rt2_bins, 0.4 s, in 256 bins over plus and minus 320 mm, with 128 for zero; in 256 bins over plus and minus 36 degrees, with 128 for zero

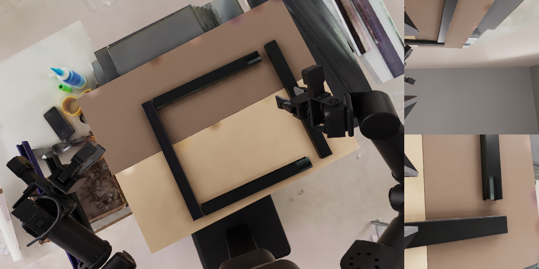R 459 -321 85, 52 13 -84, 9 -99 -10, 61. L 487 243 283, 50 -85 -15, 0 -17 99, 73. Camera 396 -24 919, 5 1 -100, -35 -94 -3

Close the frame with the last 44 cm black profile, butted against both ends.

0 121 112 129 109 133 129 105 128 128 128 128 128 128 79
